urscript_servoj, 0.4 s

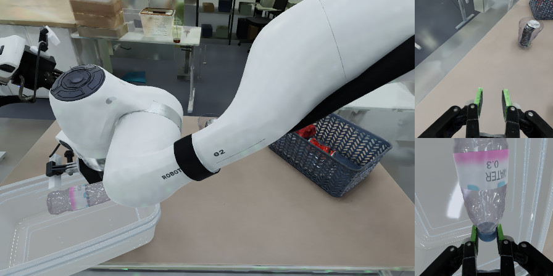R joints 46 24 26 -102 -33 130 -20, 294 211 84, 29 8 -95, 88 36 30, 30. L joints -60 -51 63 -151 -2 154 68, 502 336 220, 42 -68 -60, -85 -52 0, 34. Camera -88 35 552, 78 -5 -62, -2 -100 6
servoj([0.7951, 0.4266, 0.4535, -1.7855, -0.5846, 2.2649, -0.3531]) # right
rq_move(166) # right
servoj([-1.0421, -0.8821, 1.0987, -2.6280, -0.0408, 2.6950, 1.1845]) # left
rq_move(156) # left

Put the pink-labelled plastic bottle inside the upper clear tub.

servoj([0.8045, 0.4482, 0.4392, -1.7951, -0.6111, 2.2974, -0.3283]) # right
rq_move(255) # right
